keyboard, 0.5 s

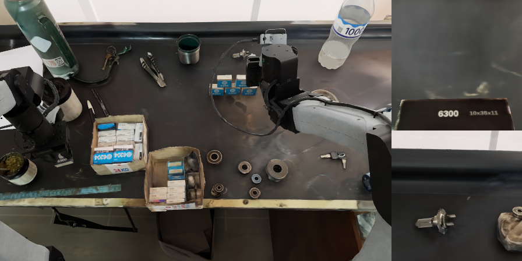R 157 550 526, -1 34 94, 100 -3 2, 48. L -356 637 290, 5 99 -12, 96 -2 28, 35. Camera 708, -3 87 49, 100 3 0

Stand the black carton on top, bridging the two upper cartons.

R> d26 k8 q11 l8 x1 L> d36 r24 s37 i11 e8 j4 x5
